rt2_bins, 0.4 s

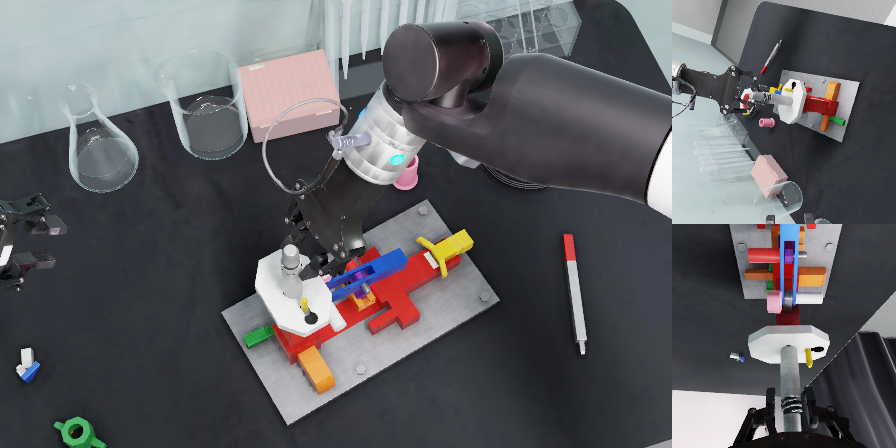R 472 29 235, -16 49 -86, -95 -31 0, 27. L 496 254 318, 25 -71 -66, -44 53 -73, 28. Camera 93 86 1089, 42 -10 -90, -23 -97 0

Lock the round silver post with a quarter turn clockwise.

0 125 134 118 128 128 128 158 128 128 128 128 128 128 154
